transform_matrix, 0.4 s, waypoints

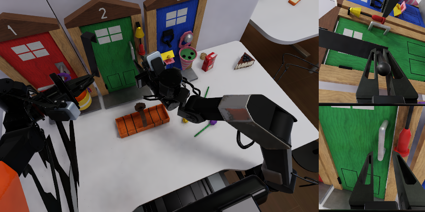R 477 -6 241, 97 25 1, 25 -97 1, 22. L 428 152 271, 38 -92 -7, -31 -6 -95, 11. Camera 66 70 677, 46 -16 -88, -34 -94 0
right matrix: -0.009 0.246 0.969 0.477 0.008 -0.969 0.246 -0.006 1.000 0.010 0.007 0.241; gripper: 0.022
left matrix: -0.869 -0.315 0.381 0.428 -0.382 -0.061 -0.922 0.152 0.314 -0.947 -0.067 0.271; gripper: 0.011

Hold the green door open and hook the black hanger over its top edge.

right matrix: -0.006 0.248 0.969 0.477 0.009 -0.969 0.248 -0.006 1.000 0.010 0.004 0.241; gripper: 0.021
left matrix: -0.873 -0.301 0.384 0.426 -0.384 -0.062 -0.921 0.152 0.301 -0.952 -0.061 0.275; gripper: 0.000
